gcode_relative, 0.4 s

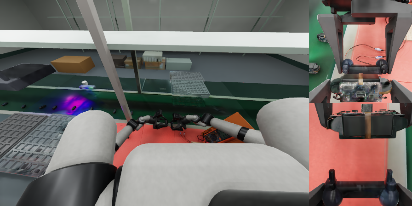R 406 -79 83, 0 72 -69, 100 1 1, 64. L 410 -20 121, 1 -94 -35, -100 -1 -1, 55. Base. Camera 62 61 694, 69 0 -72, 0 -100 0

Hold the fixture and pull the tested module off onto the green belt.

T1 G91 G1 X0.0 Y0.0 Z0.0 A0.0 B0.0 C0.0 S22.8
T2 G91 G1 X20.6 Y31.7 Z-14.1 A9.7 B4.6 C9.2 S14.6
